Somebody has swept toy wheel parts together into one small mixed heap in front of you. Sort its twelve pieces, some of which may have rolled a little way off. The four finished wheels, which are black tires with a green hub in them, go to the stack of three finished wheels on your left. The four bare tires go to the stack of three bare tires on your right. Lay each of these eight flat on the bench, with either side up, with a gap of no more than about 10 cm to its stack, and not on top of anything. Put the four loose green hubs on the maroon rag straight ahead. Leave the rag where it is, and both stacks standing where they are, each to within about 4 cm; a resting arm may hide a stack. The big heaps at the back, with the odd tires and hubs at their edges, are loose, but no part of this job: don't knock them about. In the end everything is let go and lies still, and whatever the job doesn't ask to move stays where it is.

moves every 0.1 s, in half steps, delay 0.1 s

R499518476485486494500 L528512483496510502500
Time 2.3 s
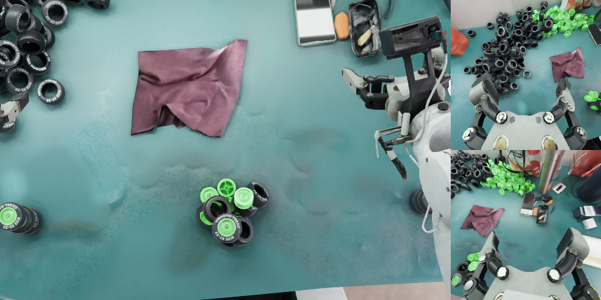C582 R557684309480558579597499525121e586678190 L412679300515558580598501480120e422672179

R496536451467470490500 L557522465490520503500
R502536448462466483500 L585534448483532504495
R506532454462466479500 L596540439481538508495
R503532456464464478500e579462562 L600542436481542510485
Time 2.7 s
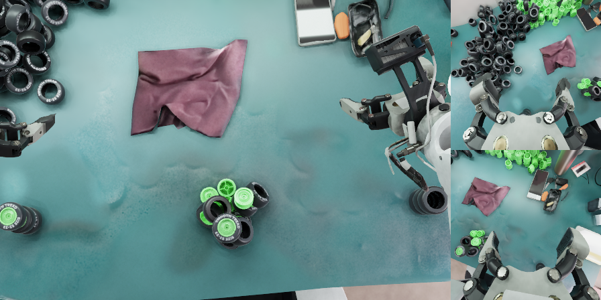C582 R555691300472576559590500544121e593675195 L424684293526565572594501465118e421671176

R501532456465462476500e616432573 L605542434481544510488e452476478
R508536453465462470500 L603542434480546514481e439470489
R510536453468462468500 L601544432480548516487
R508538449470464466500e580390590 L603542434480550518481
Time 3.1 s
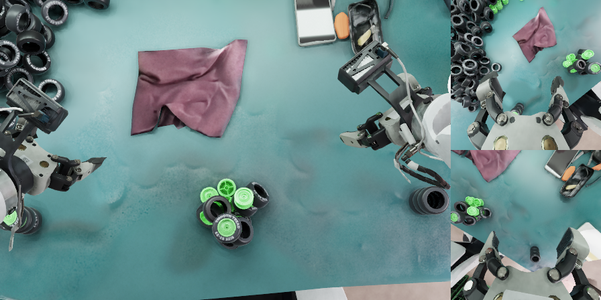C582 R554698289473592529575501567121e611663209 L444693279539576551578501438098e413667173

R510540449472464464500e554394589 L602540438482550518487e451476538
R509524473487478478500 L604536438486550518481e450476548
R508504497499494492500 L601540434487550521487
R504498502 L603538434489548521490
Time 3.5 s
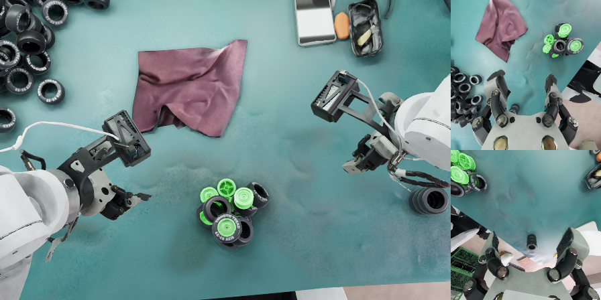C582 R555704281486598511560500580121e621647223 L464701266542587527553501415075e406664180

Re512470514 L604538436491546521500e510506570
Re516462516 L606538436492544519500e508500580
R508498503 L598540437493544521500
L587534446496536516500
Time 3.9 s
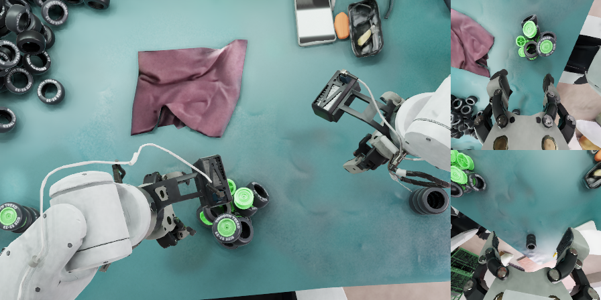C582 R555704282487598511560499580121e623643224 L484709253534594509524500403069e408665193

L574528453498530514500
Re508474513 L541518475499516508500e508490553
Re509474511 L513506494502506504500
R506500503
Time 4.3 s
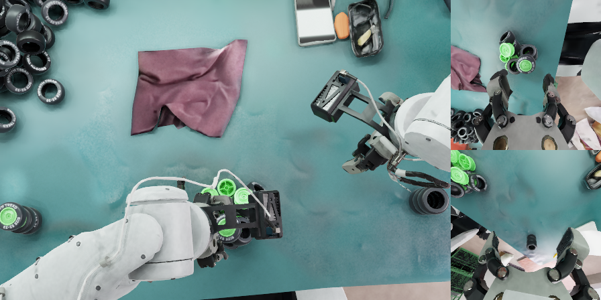C582 R555704282486598511560499580121e623642225 L496714245528596502508500400069e411664205

hold
hold
hold
hold
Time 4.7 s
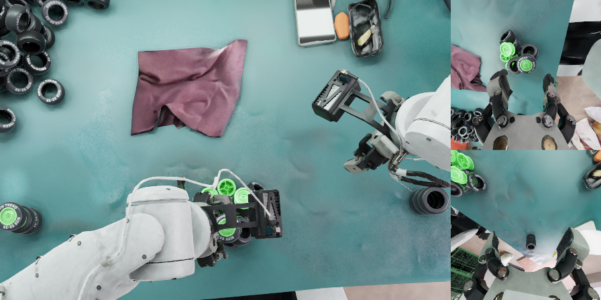C582 R555704282487598512560499580121e624641225 L496714246528596503508500400069e411663206

hold
hold
hold
L510522499
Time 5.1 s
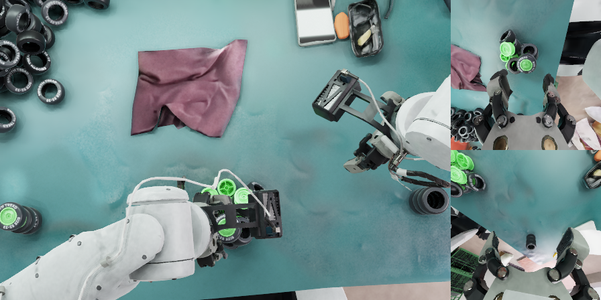C582 R555704282487598511560499580121e624640226 L496714245527596503508500400069e411663206

L520546500
L523558495e506498517
L519556494e501492522
L508544501
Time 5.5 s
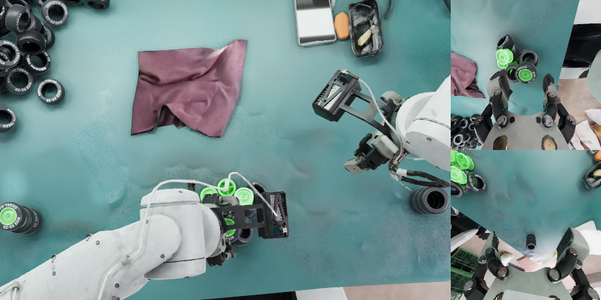C582 R555704282487598511560499580121e624640226 L499722246528596503509501400069e413664207

L508534499
L508518499498500498467
L504508497498500498467e494490517
L502502498498500500478e491486523
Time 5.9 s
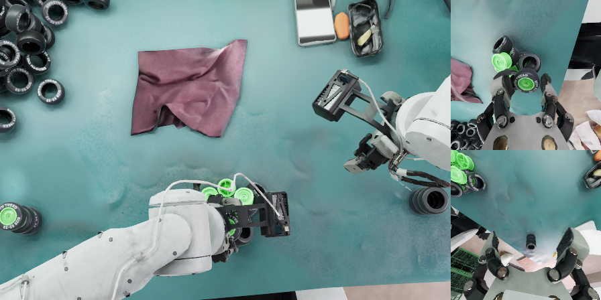C582 R555704282487598511560499580121e624640226 L501728246528596503509500400056e413664209

L498500500500502502482
L500472500500502500482
L500444500500500500483
L503426504e485472537
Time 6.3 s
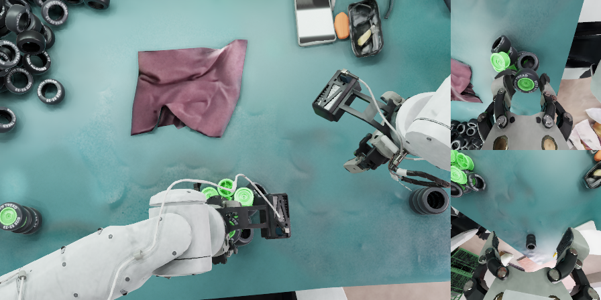C582 R555704282487598511560499580121e624640226 L500725245527596502508499400053e412661212

L503424506e482464546
L499454506
L502484504
hold
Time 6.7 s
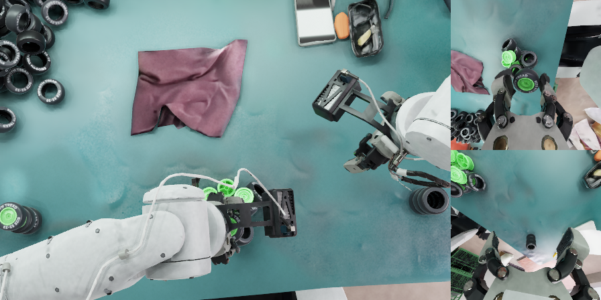C582 R555704282487598511560499580121e624640226 L501713246528596503508500400053e409657217

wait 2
L461506489
L424514483
L386522474
Re505480511 L374522473e397424435
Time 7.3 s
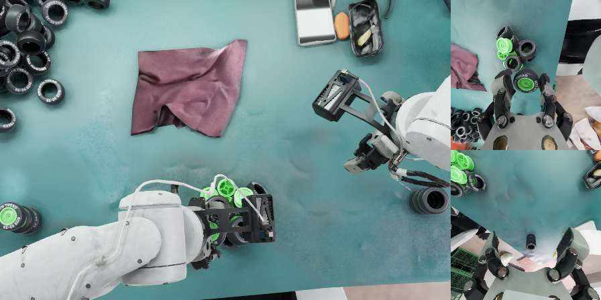C582 R555704282487598511560499580121e624640226 L491715243528596502508500400053e401652212

Re506476513 L365524469e402412428
L363526469
R469508486498492500500 L363526467
R439518470496484502500 L363524469
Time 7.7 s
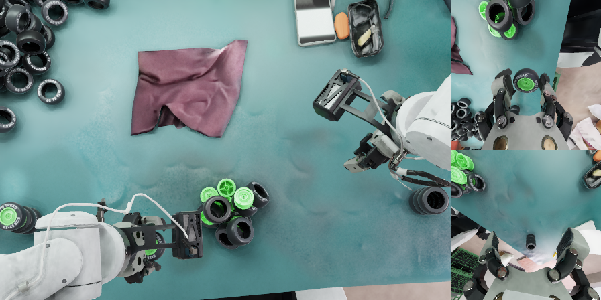C582 R555704282487598511560499580121e624638227 L465720238528596503508501400053e383636198

R405526456494474503484 L363524467
R393530451492470503484e449518556 L361526469
R384532446492464503472e440514563 L361532469
R389528452492462501481 L361538467
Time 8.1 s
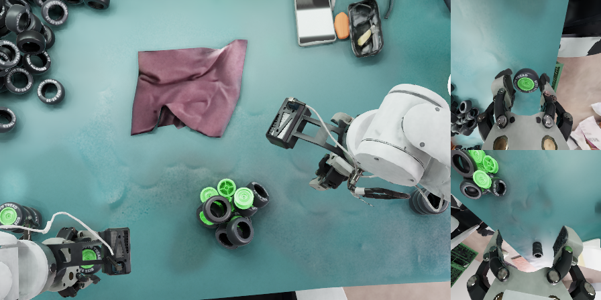C582 R537709273484599504545504589103e615644234 L439725233529596503507501400053e375618187

R391530451492462499471 L385562470
R391530451492464499480 L408582475
R391532449492464499486e410504558 L456576483
R393532451492464499500e404492559 L485560490
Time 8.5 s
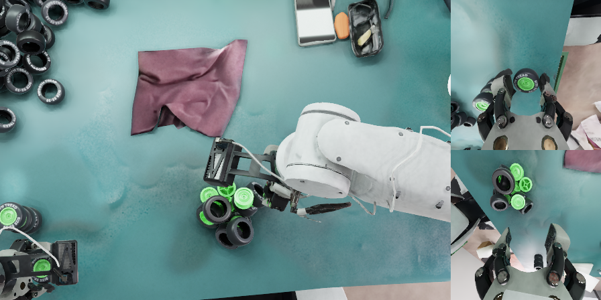C582 R514715264483598494522510597071e599650244 L418737228527596503508501400053e375614184

R412528461496470498500 L502532498498500498514
R427524469498478498500 L500512498498500500514
R464516484498488498500 L500502500500500500511
R493508495e486480518
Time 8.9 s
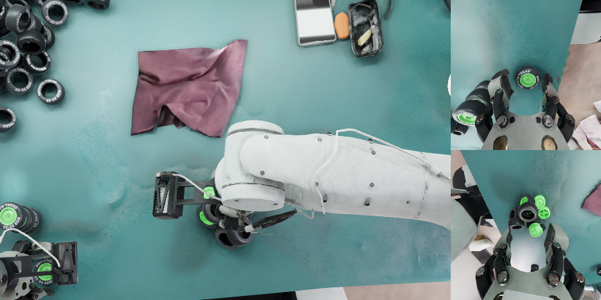C582 R497720256484598487504513599068e583651251 L417743227527596502508500400065e375618185

R508506503e500478516
R509504507
R507504505
R508504503
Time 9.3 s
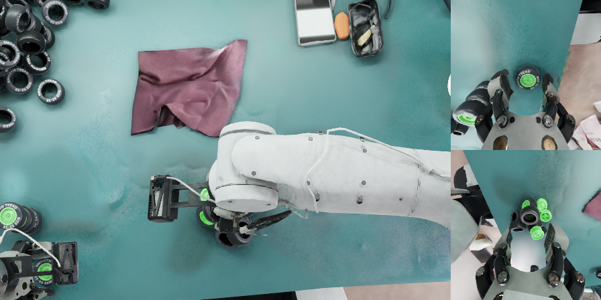C582 R496720255485598487503514599068e582650252 L417743227528596502508500400065e375618185

R506502503
R504502502
hold
hold
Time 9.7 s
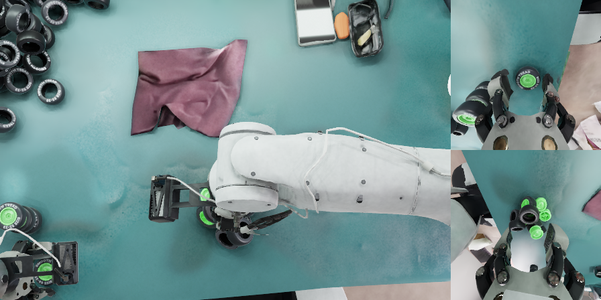C582 R496720256485598487503513599068e582649253 L417743227528596502508500400065e375618185

hold
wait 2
R494534497 L500476500
R489568493 L500452500
R490570487 L496426502
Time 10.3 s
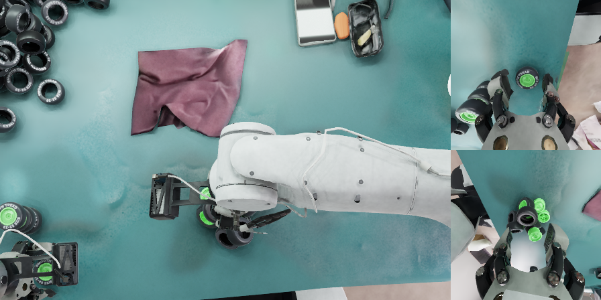C582 R496724256485598488504513599068e581650252 L418740227528596502508500400065e375616185

R492552485e478504501 L498410504
R493528493500498500467e485492508 L498418504
R498510498502498498467 L498432504
R496498500502500500478 L498462504
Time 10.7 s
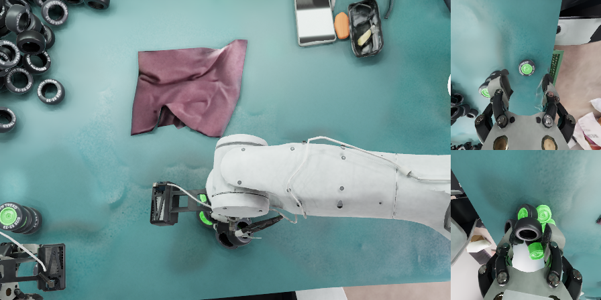C582 R495734254486598487503514599054e578651252 L418725227528596502508500400065e374604182

R498498500500500500486 L498486504
R498470500500498500487
R498442500500498500487e505466523
R496426502e509456527
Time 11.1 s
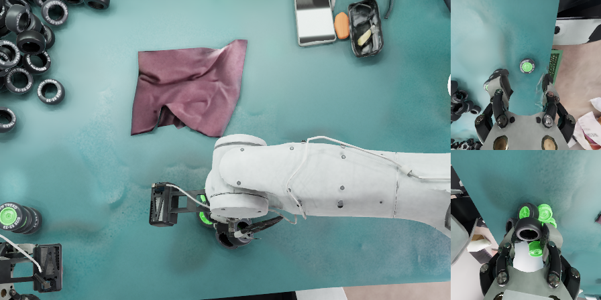C582 R495730254486598487503514599049e578650253 L418722227528596502508500400065e374601181

R502426504
R502456502
R498482504
hold
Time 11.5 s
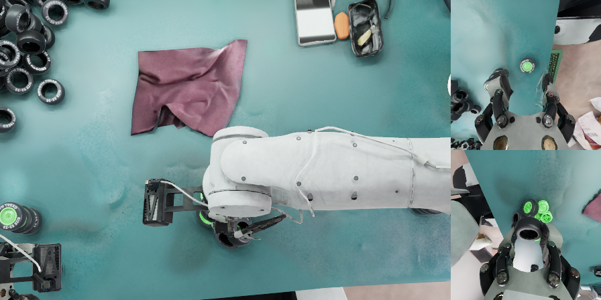C582 R494719254486598487502513599049e580643256 L417722227528596502508500400065e374601181

hold
R527478507502502498490
R552458516503504494490
R591466531503506492490
R614482540505508495490e592446491
